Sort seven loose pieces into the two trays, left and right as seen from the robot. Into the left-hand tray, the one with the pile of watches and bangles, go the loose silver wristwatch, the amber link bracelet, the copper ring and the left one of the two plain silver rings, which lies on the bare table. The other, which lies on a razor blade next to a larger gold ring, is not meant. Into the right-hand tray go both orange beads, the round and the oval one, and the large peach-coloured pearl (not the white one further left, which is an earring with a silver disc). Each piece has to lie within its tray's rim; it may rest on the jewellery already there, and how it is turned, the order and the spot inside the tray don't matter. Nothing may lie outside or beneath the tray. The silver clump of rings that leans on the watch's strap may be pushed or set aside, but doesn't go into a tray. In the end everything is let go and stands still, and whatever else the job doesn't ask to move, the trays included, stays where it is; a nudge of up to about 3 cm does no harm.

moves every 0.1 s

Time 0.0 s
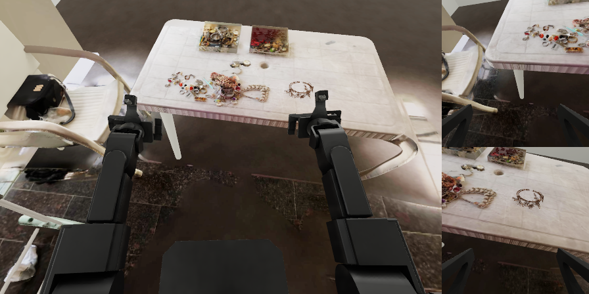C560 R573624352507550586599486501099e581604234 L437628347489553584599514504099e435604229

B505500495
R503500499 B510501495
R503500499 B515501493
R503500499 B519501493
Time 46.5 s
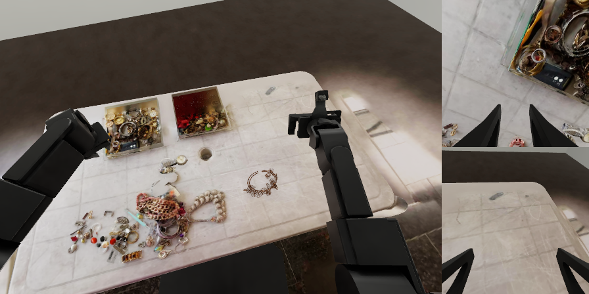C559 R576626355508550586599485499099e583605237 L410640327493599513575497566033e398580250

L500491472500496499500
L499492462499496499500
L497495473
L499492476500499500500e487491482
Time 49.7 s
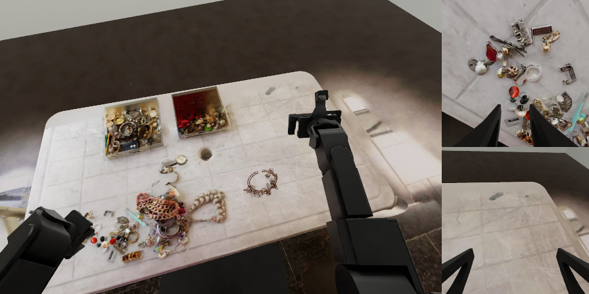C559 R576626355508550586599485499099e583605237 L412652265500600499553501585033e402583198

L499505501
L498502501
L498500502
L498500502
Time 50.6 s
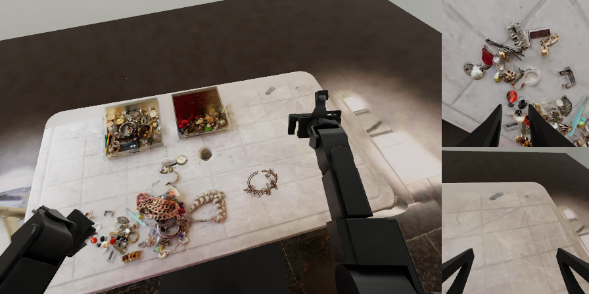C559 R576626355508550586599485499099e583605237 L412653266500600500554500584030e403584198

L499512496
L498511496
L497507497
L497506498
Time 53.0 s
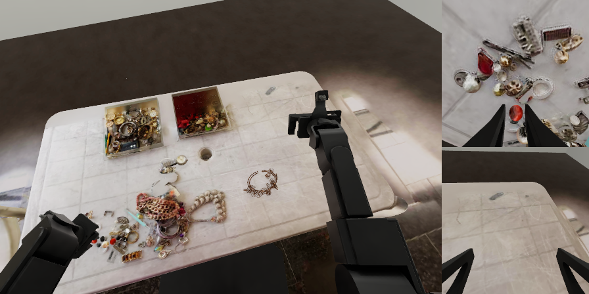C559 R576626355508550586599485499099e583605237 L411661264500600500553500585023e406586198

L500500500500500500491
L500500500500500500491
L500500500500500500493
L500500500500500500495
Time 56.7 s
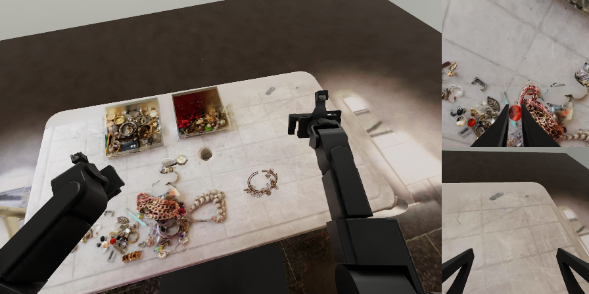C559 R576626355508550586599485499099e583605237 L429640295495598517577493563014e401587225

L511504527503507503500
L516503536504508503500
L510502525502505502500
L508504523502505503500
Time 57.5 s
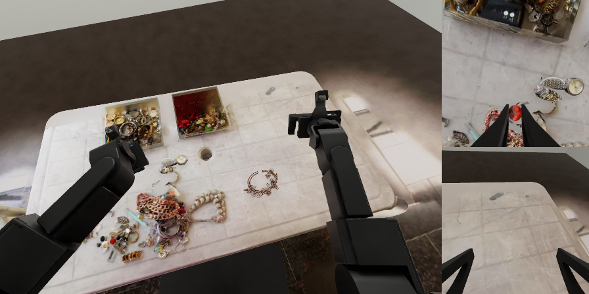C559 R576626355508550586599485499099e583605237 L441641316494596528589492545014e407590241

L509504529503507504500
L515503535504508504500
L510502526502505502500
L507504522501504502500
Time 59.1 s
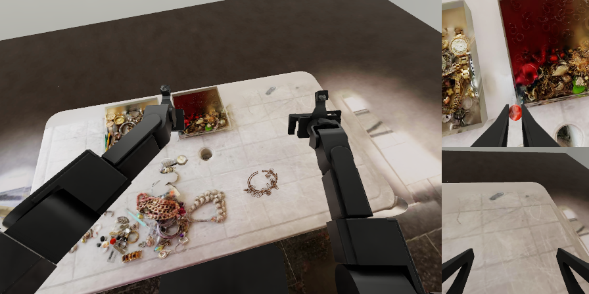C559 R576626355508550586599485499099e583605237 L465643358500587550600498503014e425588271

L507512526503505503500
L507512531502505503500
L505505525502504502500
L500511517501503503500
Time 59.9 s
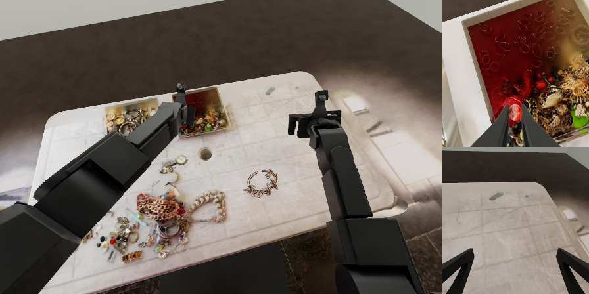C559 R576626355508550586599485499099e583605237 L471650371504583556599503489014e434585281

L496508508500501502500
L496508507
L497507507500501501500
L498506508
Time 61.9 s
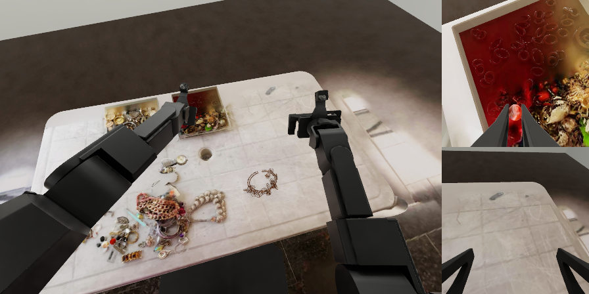C559 R576626355508550586599485499099e583605237 L472654375505582557599504486016e438583285

L500500501500501500513
L498500501500500501508
hold
hold
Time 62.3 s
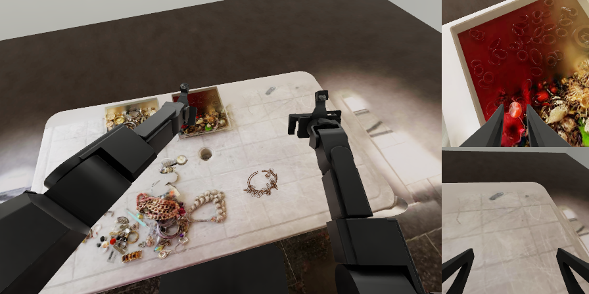C559 R576626355508550586599485499099e583605237 L472654375505582556599504485026e436582285

L498500500
L495479489497506503500
L494458478494513505500
L490455477500515503500
L488471472501513503500
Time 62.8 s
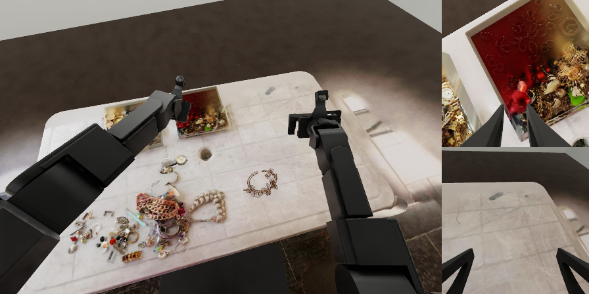C559 R576626355508550586599485499099e583605237 L467642368507587549596509472026e425581281

L493488462497513503500
L500493472498510501500
L496492476499508501500
L492495469497509502500
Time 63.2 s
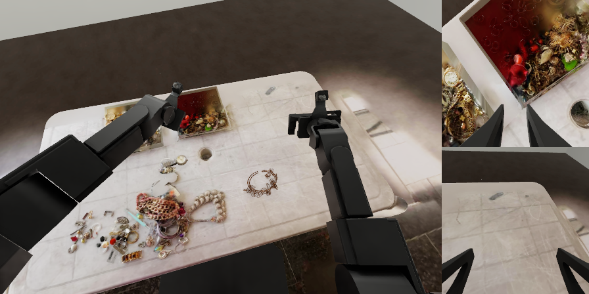C559 R576626355508550586599485499099e583605237 L465639359509589545592510461026e416580275

L486497462496510503500
L489499471497507502500
L492496473498507501500e482499480
L493495468497509501500e480498478
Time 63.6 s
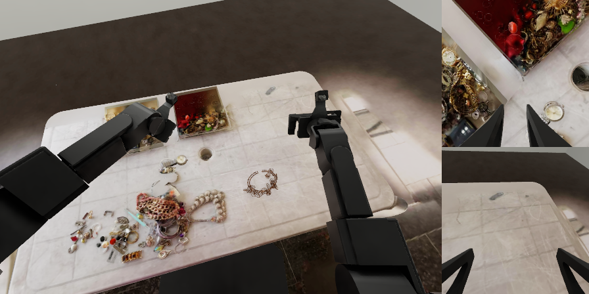C559 R576626355508550586599485499099e583605237 L460639345511592538585511449026e406578268

L490495462497510501500
L486494475499506502500
L487493476499506502500
L491495469497509502500
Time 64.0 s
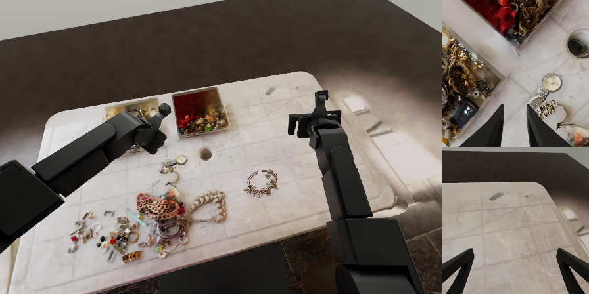C559 R576626355508550586599485499099e583605237 L455638335511594534580512441026e399575261

L491496461496511502500
L488497471498507502500
L489496471498507502500
L492496466496509502500
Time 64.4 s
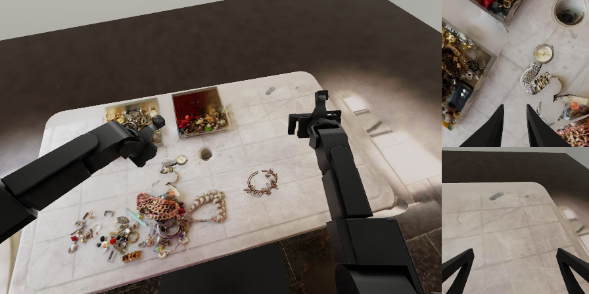C559 R576626355508550586599485499099e583605237 L450637325510595530574513434026e393571256

L490496460495511502500
L489497471497507502500
L490496472498507502500
L491496466497509502500
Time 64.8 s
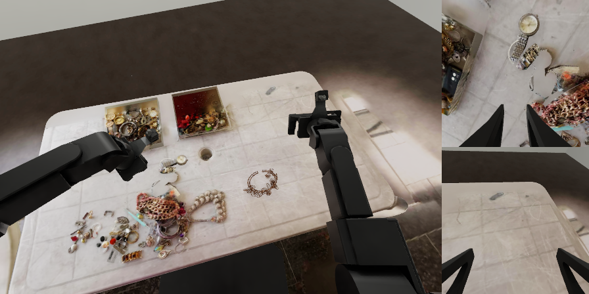C559 R576626355508550586599485499099e583605237 L445636312510597523565511424026e386565250

L488497459496511503500
L489497470497507503500
L492496472497507502500e490489485
L492496467497510502500
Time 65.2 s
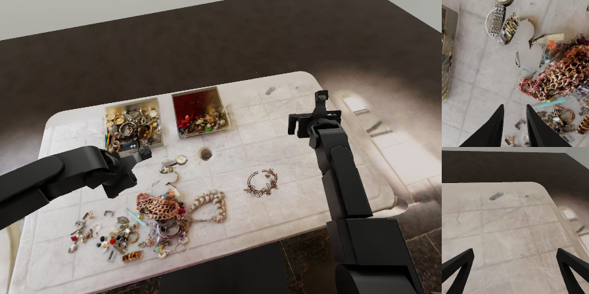C559 R576626355508550586599485499099e583605237 L441636302509598517557509418026e382560246

L488496462496510502500
L486493475498506503500
L489495474498507502500
L492496466496510502500
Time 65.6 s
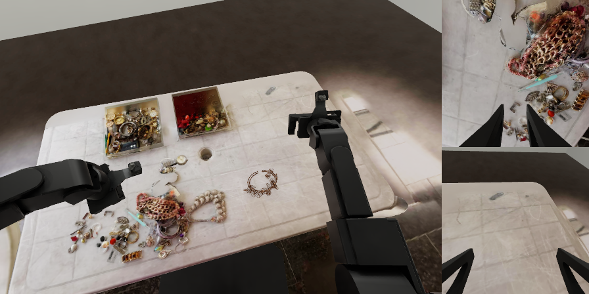C559 R576626355508550586599485499099e583605237 L436635292507599513548508413026e377553241

L489497458495510503500
L489496471497507503500
L491496470496508502500
L491496468497510501500
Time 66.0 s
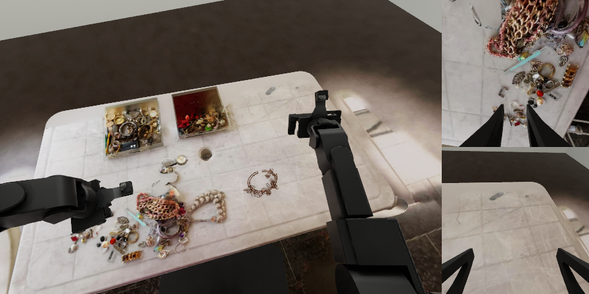C559 R576626355508550586599485499099e583605237 L431635278504600507536505407026e374546238

L487496459495510503500
L488496469496507503500
L496508476497507501500
L497520478497507501500
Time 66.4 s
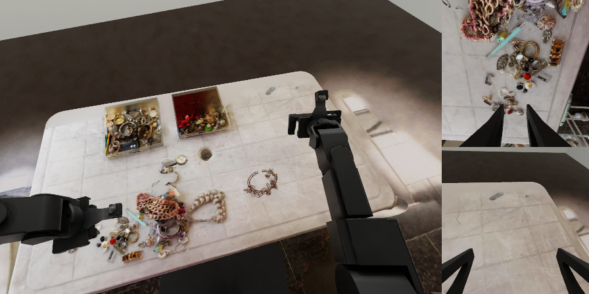C559 R576626355508550586599485499099e583605237 L426636268500600503526503404026e372541235

L495524475496505501500
L497526487497502501500
L500523495
L502522500
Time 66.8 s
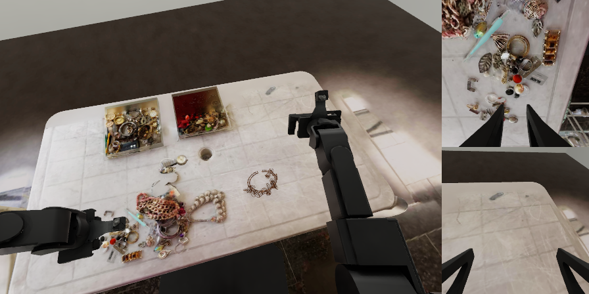C559 R576626355508550586599485499099e583605237 L425644264499600500523500403026e373545235

L501517499
L499514499
L501512499
L502511499
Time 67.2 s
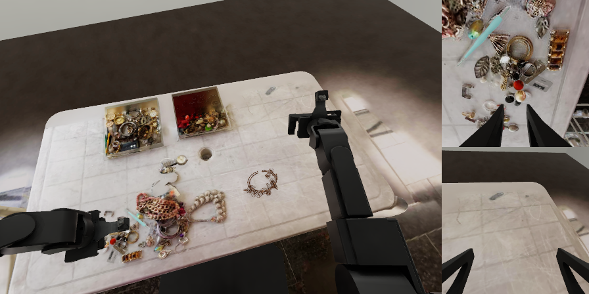C559 R576626355508550586599485499099e583605237 L425649265499600500523500403026e375548236

L502510499
L501509499
L501509499
L502507499
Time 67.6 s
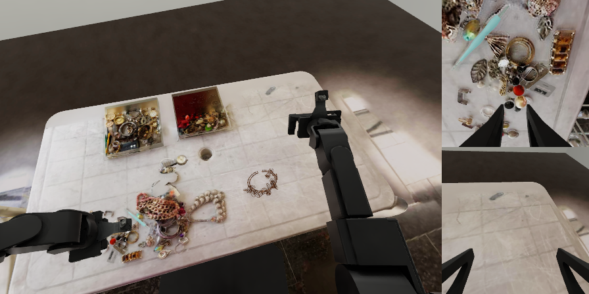C559 R576626355508550586599485499099e583605237 L425652265499600499524500403026e376551236

L502505498
L501502498
L501502498
L501501498
L501501498
L501501498
L501501498
L501501499
hold
hold
L501501499
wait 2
L502506498
L502510497
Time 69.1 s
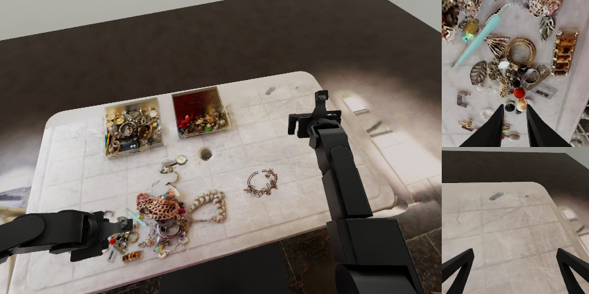C559 R576626355508550586599485499099e583605237 L425654265499600500523500403026e376552236

L503512496
L501511495
L499508496
L499507497
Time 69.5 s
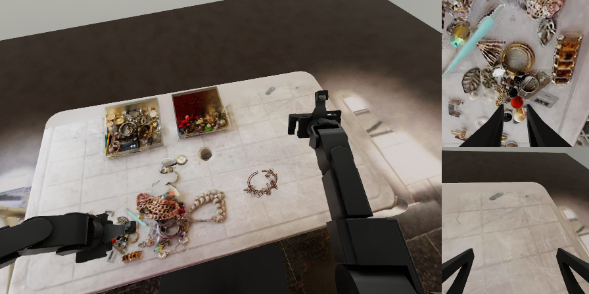C559 R576626355508550586599485499099e583605237 L426657264500600500523500403026e377555236

L499508497
L501507497
L501507497
L500508497
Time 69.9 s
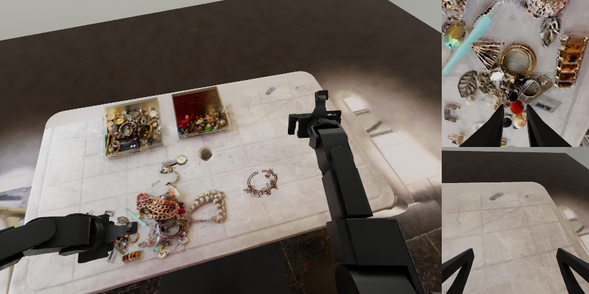C559 R576626355508550586599485499099e583605237 L426659264500600500523500403026e378556236

L499507497
L499507497
L499506497
L499506497
L499506497
L499506497
L499506496
L499506497
L499506497
L499506496
L499506496
L499506496
L499506497
L499506497
L499507496
L499508495
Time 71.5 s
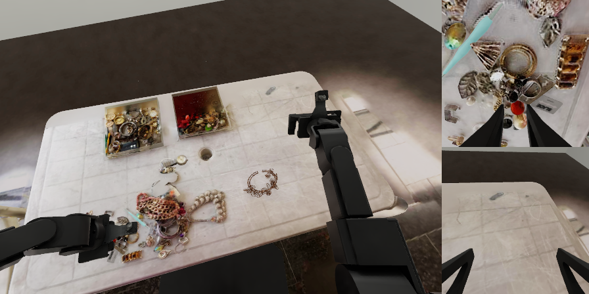C559 R576626355508550586599485499099e583605237 L426659264500600500522500403026e378556236

L499509494
L498510493
L498510493
L498510493
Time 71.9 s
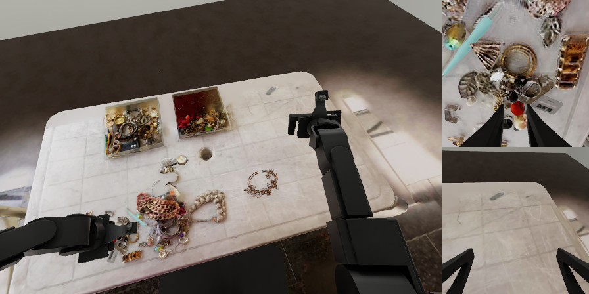C559 R576626355508550586599485499099e583605237 L426659265500600501522501402026e378556236

L498510493
L498510493
L498510493
L498510493
L498510493
L498510493
L498510493
L498510493
L498510493
L498510493
L498510493
L498505494498495501500
L498501495498491501500
L498497496499489501500
L497493497499490501500
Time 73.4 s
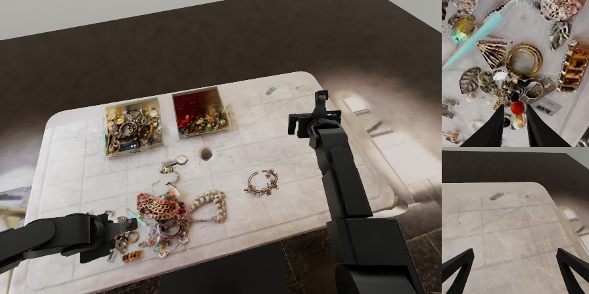C559 R576626355508550586599485499099e583605237 L426659264499600500533500406026e378556235

L498495497499495500500
L501498498
L500500499
L500503499
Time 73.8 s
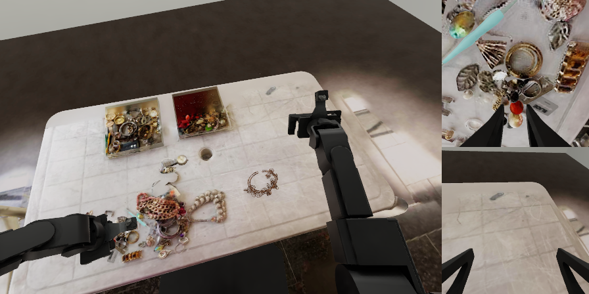C559 R576626355508550586599485499099e583605237 L426659264499600499536499407026e378556235

L500505499
L498507499
L497507500
L497506500
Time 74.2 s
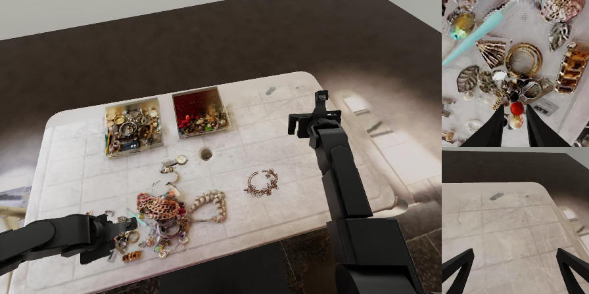C559 R576626355508550586599485499099e583605237 L426659264500600500535500406026e378557235

L498506499
L498506499
L497506499
L498506499
L497506499
L498506499
L497506499
L498506500
L498506499
L497506499
L498506499
L498503499500498501495
L499500498500498501495
L499500497499499500495
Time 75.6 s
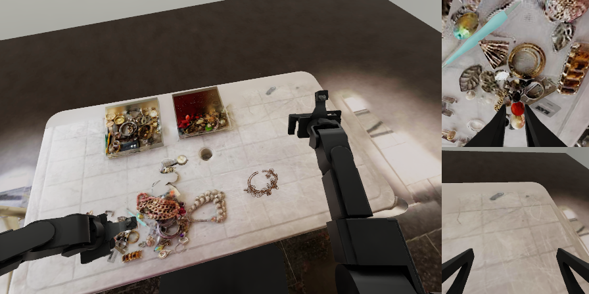C559 R576626355508550586599485499099e583605237 L426659264500600501536501407021e378557235

L500501496499500500495
L499501497499500500495
L500501497499499500495
L499501497500499500495
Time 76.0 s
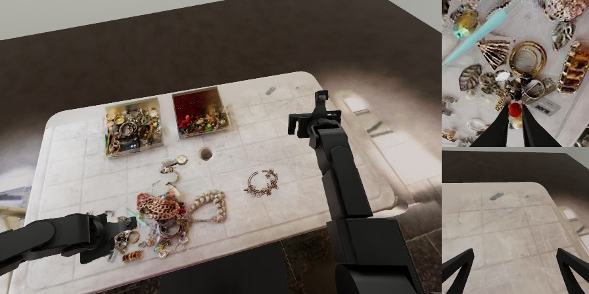C559 R576626355508550586599485499099e583605237 L426659264499600500536501407015e378557235

L500501498500499500495
L500501497499499500495
L500501497499500500495
L500501497499500500509
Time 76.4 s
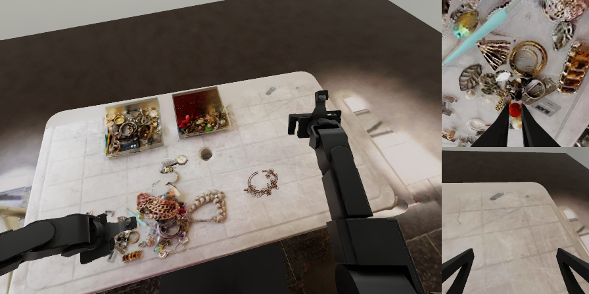C559 R576626355508550586599485499099e583605237 L425659264499600500536501407014e378557235

L500501497
L500501498
L500501498
L500501498
L500501498
L500501498
L500501498
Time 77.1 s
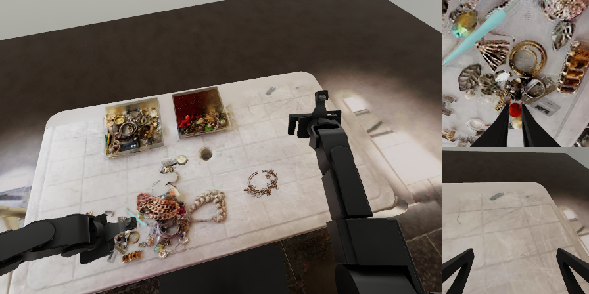C559 R576626355508550586599485499099e583605237 L425659264499600500536500407014e378557235

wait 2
L501499496
L502496493
L504496488
L505497484
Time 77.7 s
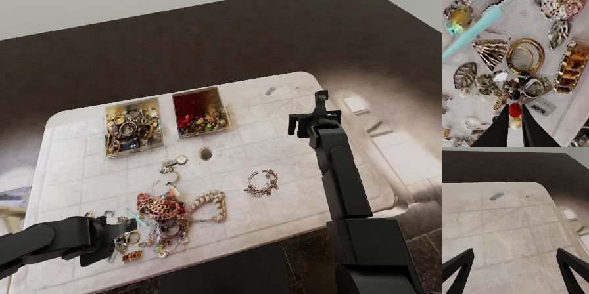C559 R576626355508550586599485499099e583605237 L426659263499600500538501407014e378557234

L505497487
L504498489
L503498490
L502498488
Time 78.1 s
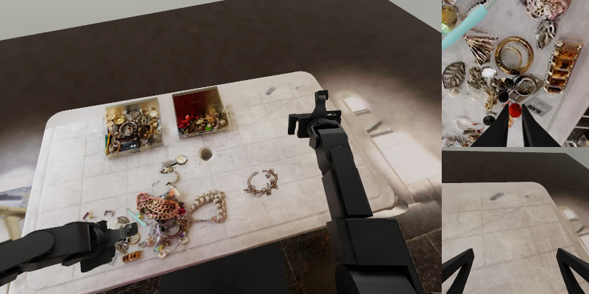C559 R576626355508550586599485499099e583605237 L427659260499600500538500407015e378557233

L502501489
L502503491
L501505493
L500507493
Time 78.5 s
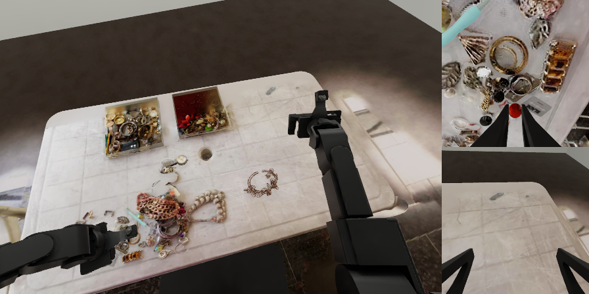C559 R576626355508550586599485499099e583605237 L427659259499600500537501407015e378557232

L500507493
L500506493
L499506493
L500506493
L500506493
L500506493
L499506493
L500506493
L500506493
L500506493
L500506493
L500506493
L499506493
L499507494
L499508495
L499508497
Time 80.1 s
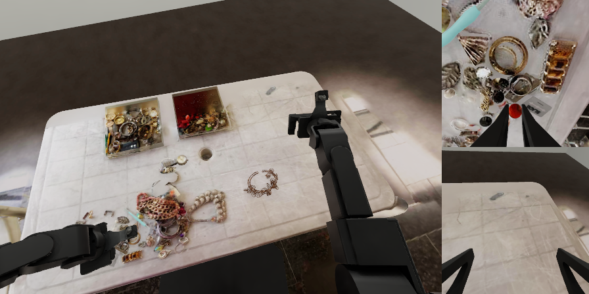C559 R576626355508550586599485499099e583605237 L427659259500600500537501407015e378557232

L499508498
L499508497
L499508498
L500508497
L499508497
L499508497
L499508497
L500508497
L500508497
L500508497
L500508497
L499508497
L499508497
L499508497
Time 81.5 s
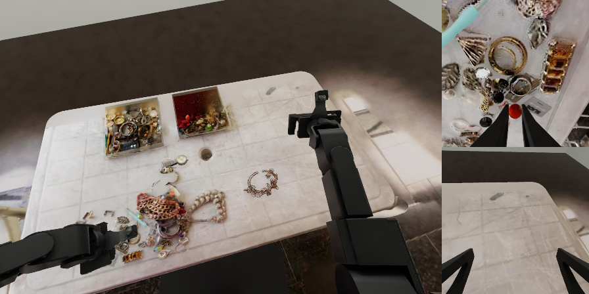C559 R576626355508550586599485499099e583605237 L427659259500600500536500407015e378557232

L499506498500499500514
L499504499500499500507
hold
L500498502
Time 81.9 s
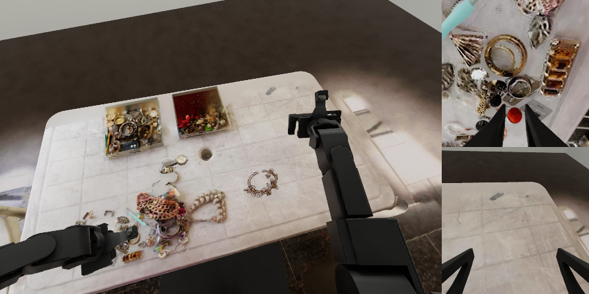C559 R576626355508550586599485499099e583605237 L427661258500600500537500407022e378558232

L500498502
L500498502
L500498502
L500498502
L500498502
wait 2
L501499500500501500495
L501500500500501500495
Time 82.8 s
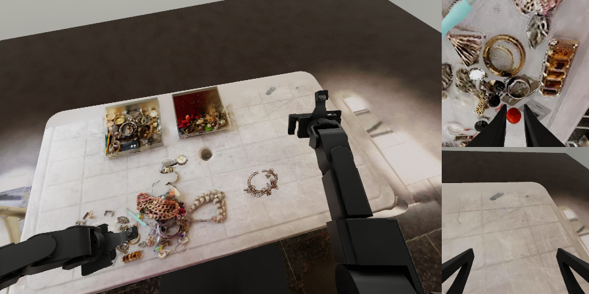C559 R576626355508550586599485499099e583605237 L427661258500600499537500407019e378558232

L501500501500500500491
L500500501500500500492
L499499501500500500493
L499499501500500500495
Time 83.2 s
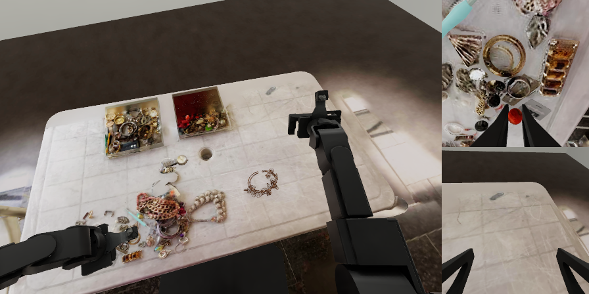C559 R576626355508550586599485499099e583605237 L427661258500600499537500407015e378557233

L500499501500500500495
L501477501500500500505
L500454501
L500460505
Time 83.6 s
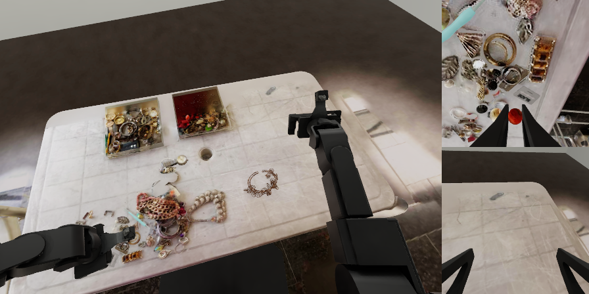C559 R576626355508550586599485499099e583605237 L427652257499600497537498407015e376553233

L500481508503501499500
L505497505
L506498505
L504498505
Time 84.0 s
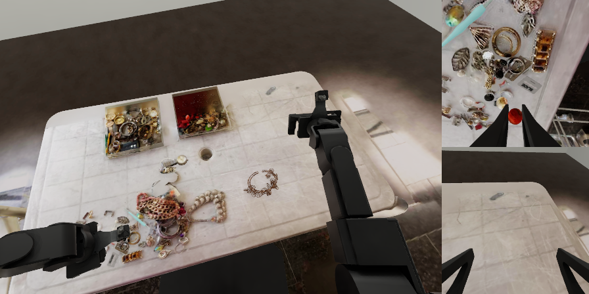C559 R576626355508550586599485499099e583605237 L426650257498600498536499407015e375549233

L505498505
L504498505
L504498505
L504498505
L504498505
L504498505
L504498504
L503498502
hold
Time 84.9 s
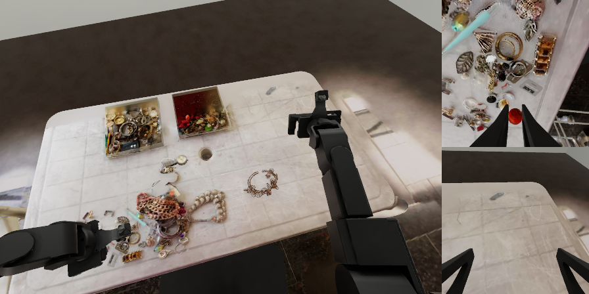C559 R576626355508550586599485499099e583605237 L427649259499600499536500407015e375550233

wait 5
L506494512501497499500
L511488524502493499500
L516484536505492498500
L512487530505495498500
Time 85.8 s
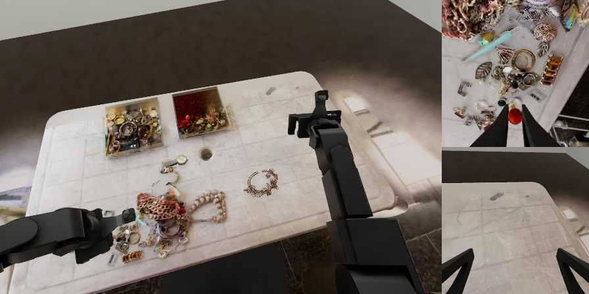C559 R576626355508550586599485499099e583605237 L430646265500600500544500410015e375551233

L511491528504495498500
L512492531502492499500
L516490541505491498500
L510493532504494498500
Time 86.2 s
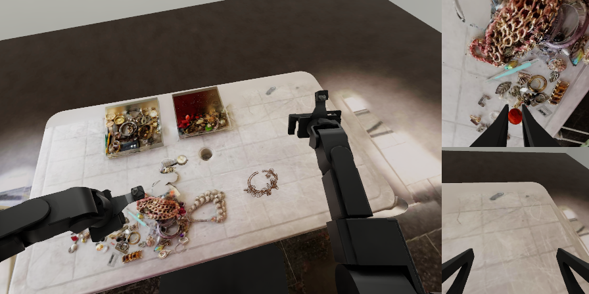C559 R576626355508550586599485499099e583605237 L437642277504600505553502415015e378556236

L506497528503494500500
L506500533503492501500
L513500540504490498500
L507501530503493499500
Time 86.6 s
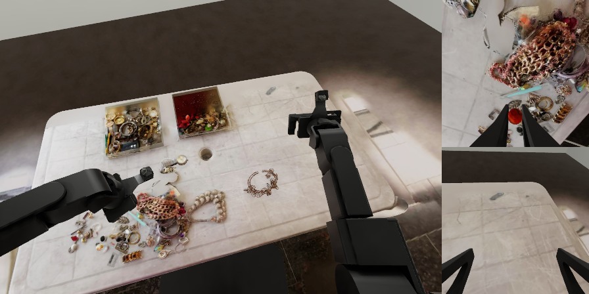C559 R576626355508550586599485499099e583605237 L443641288506599509561503421015e382563240

L502502529502493500500
L504504533502491501500
L510503542503490500500
L508503530502493499500
